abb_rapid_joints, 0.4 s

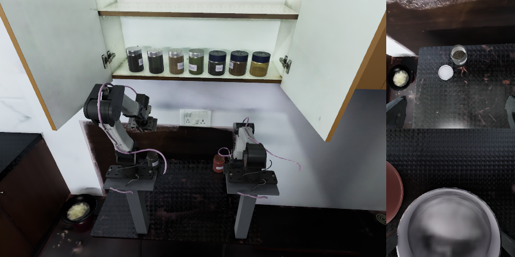R joints 0 193 93 41 -2 0, 417 -254 23, 51 4 -86, 2 -100 -3, 76. L joints -5 70 24 -6 -11 0, 295 264 470, 63 13 -76, 3 -99 -14, 89. Camera -650 -41 1141, 81 4 -58, 5 -100 0
T_ROB_R: MoveAbsJ [0.0,192.6,92.6,40.6,-2.3,-0.3], vmax, fine, tool0;
T_ROB_R: g_MoveTo 76.3;
T_ROB_L: MoveAbsJ [-5.4,69.6,24.1,-5.7,-10.9,-0.2], vmax, fine, tool0;
T_ROB_L: g_MoveTo 89.1;

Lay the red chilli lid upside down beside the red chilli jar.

T_ROB_R: MoveAbsJ [0.1,194.0,93.4,40.3,-0.1,0.3], vmax, fine, tool0;
T_ROB_R: g_MoveTo 35.2;
T_ROB_L: MoveAbsJ [-5.6,69.6,24.1,-5.7,-11.0,-0.6], vmax, fine, tool0;
T_ROB_L: g_MoveTo 89.6;
